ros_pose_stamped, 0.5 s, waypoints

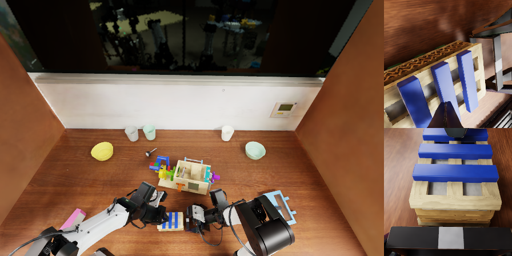R 174 -41 26, -4 85 -52, 100 5 0, 72. L 175 53 62, 2 -61 -79, -17 -78 60, 0. Camera -57 -32 886, 69 -3 -73, -1 -100 3
right_pose: {position: {x: 0.1740, y: -0.0414, z: 0.0259}, orientation: {x: -0.601, y: -0.631, z: -0.338, w: 0.355}}
right_gripper: {position: 0.0721}
left_pose: {position: {x: 0.1747, y: 0.0530, z: 0.0620}, orientation: {x: 0.944, y: -0.076, z: 0.035, w: 0.320}}
left_gripper: {position: 0.0000}

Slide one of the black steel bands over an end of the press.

right_pose: {position: {x: 0.1773, y: -0.0333, z: 0.0241}, orientation: {x: -0.616, y: -0.636, z: -0.327, w: 0.331}}
right_gripper: {position: 0.0604}
left_pose: {position: {x: 0.1645, y: 0.0593, z: 0.0396}, orientation: {x: 0.951, y: -0.061, z: 0.007, w: 0.304}}
